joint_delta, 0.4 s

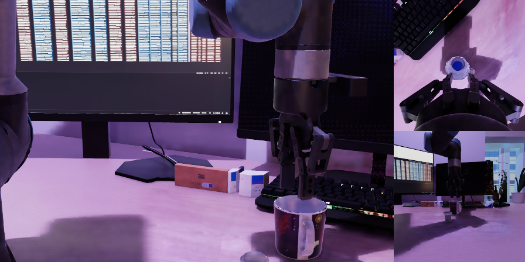R joints -236 -85 124 -129 -90 -14, 357 -289 115, 0 0 -100, -67 -74 0, 42. Camera -312 -465 337, 87 44 -21, 45 -89 0

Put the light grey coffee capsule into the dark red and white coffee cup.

R388400640458500388500
